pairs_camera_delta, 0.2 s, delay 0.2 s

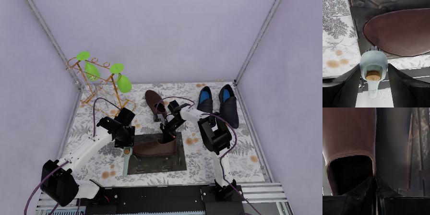R 15 192 989, -69 66 29, 3 -38 92, 3. L -170 195 878, 9 36 93, 100 -4 -8, 43. Camera 973, 0 -56 -83

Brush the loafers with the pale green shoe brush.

R: position x=+4 y=+7 z=+1 rotation rx=-0.9 ry=+1.3 rz=-0.9 grip=-3 | L: position x=+39 y=+1 z=-14 rotation rx=+5.4 ry=-0.4 rz=-2.0 grip=-43
